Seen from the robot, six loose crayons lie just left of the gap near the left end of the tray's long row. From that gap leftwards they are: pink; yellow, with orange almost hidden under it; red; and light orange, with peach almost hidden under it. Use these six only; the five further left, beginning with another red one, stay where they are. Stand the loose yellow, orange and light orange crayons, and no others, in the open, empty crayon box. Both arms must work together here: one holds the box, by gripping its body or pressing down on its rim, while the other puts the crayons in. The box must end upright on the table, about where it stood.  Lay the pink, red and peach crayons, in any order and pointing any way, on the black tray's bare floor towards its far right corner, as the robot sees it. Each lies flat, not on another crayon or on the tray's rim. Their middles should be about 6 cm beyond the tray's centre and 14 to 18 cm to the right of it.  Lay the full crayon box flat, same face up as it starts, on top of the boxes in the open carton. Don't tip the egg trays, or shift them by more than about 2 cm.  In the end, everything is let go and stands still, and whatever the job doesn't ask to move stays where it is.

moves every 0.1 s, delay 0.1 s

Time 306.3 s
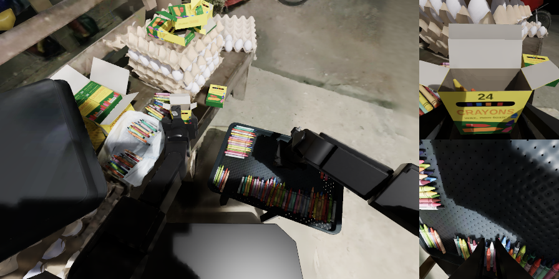C559 R554654315475597505590525464012e610580261 L475634358497523597600500503070e445605244

R441503491502499507500
R444504492502499506500
R448507488502499505500
R455512486502499503500
R463518481
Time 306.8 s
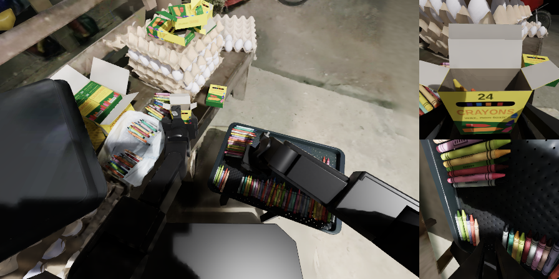C559 R526656311465593508587536466012e596590261 L475634358497523597600500503070e445605244

R468521479
R481522482
R489522484
R500516492499500497500
R503510496
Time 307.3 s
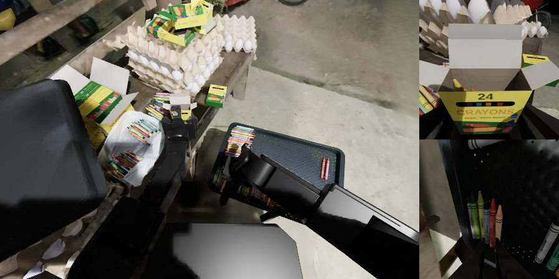C559 R515663306464593508586537466012e586596258 L475634358497523597600500503070e445605244

R503505498
R503504498
R503503498
R503503498
R502503498
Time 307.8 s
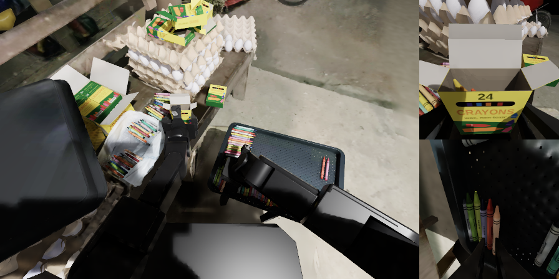C559 R515664305465593508587536466012e586596258 L475634358497523597600500503070e445605244

R502502499
R501501499
hold
hold
R500503499
R499506499
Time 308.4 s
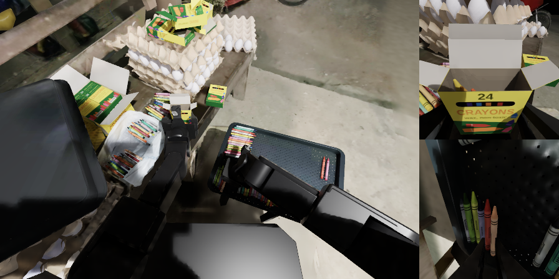C559 R516665305466594508587535466012e586596258 L475634358497523597600500503070e445605244

R499507499
R499507500
R500505501
R501504500
hold
